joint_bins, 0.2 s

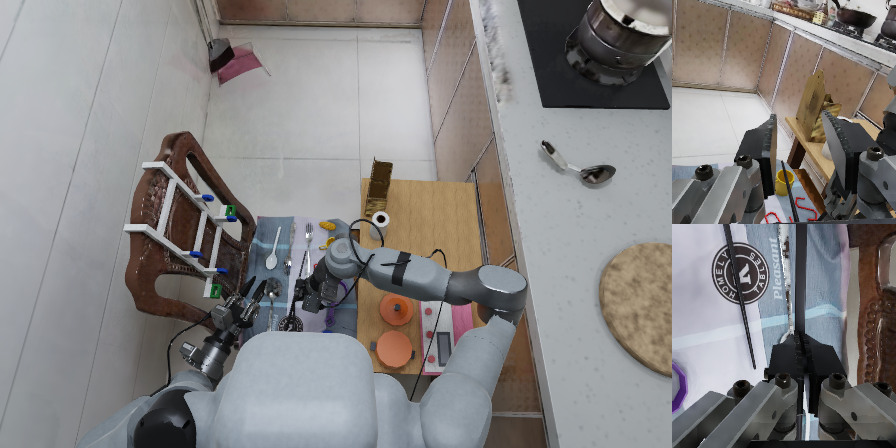R joints 0 60 -63 98 -22 17 -52, 329 94 191, -11 48 -87, 10 87 47, 6. L joints 121 -34 -23 -130 -44 -31 -8, 324 171 372, 91 -40 -11, -34 -88 33, 29. Camera 28 -34 1420, 41 2 -91, 5 -100 1

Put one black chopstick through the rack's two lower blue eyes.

125 118 139 132 126 137 140 0 131 117 121 127 129 136 136 71
